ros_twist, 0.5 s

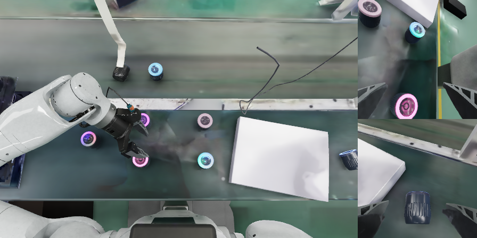R 206 -663 123, 60 22 -77, 34 -94 0, 78. L 255 98 169, -34 -57 -75, -88 -10 47, 79. Camera 150 -7 847, 27 0 -96, 1 -100 0

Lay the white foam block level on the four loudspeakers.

right_twist: {linear: {x: 0.000, y: 0.000, z: 0.000}, angular: {x: 0.00, y: 0.00, z: 0.00}}
right_gripper: {position: 0.079}
left_twist: {linear: {x: 0.021, y: -0.072, z: -0.017}, angular: {x: -0.03, y: -0.14, z: -0.15}}
left_gripper: {position: 0.079}
